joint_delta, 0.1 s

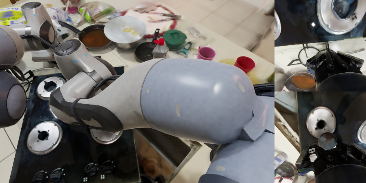R joints 41 39 8 -88 -7 126 32, 475 185 100, -1 -1 -100, -33 95 -1, 79. L joints 1 54 8 -70 -7 124 5, 749 415 43, 0 1 -100, -9 100 1, 4. Camera 148 2 748, 55 2 -84, 4 -100 0

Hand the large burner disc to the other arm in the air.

R521578501634501443512486 L497483499487497497497496
